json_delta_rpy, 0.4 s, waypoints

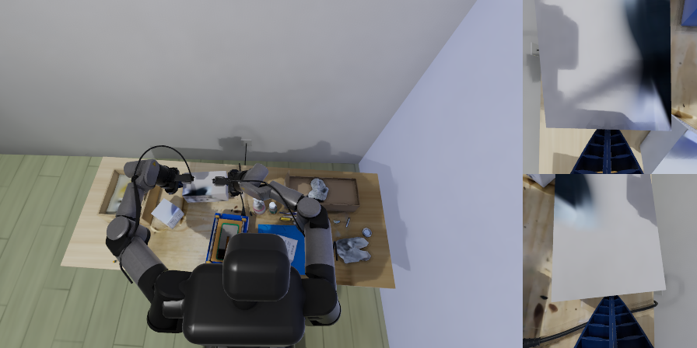R 513 125 143, 29 49 -82, 93 5 36, 0. L 496 347 142, 18 -32 -93, -98 -5 -17, 0. Camera -11 -33 1299, 45 0 -89, 2 -100 2

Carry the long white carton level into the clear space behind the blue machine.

{"right": {"position": {"x": -11.4, "y": 3.4, "z": -47.5}, "rotation": {"roll": 1.2, "pitch": 1.2, "yaw": -2.3}}, "left": {"position": {"x": 5.2, "y": -9.1, "z": -46.4}, "rotation": {"roll": -0.9, "pitch": 0.0, "yaw": -2.7}}}
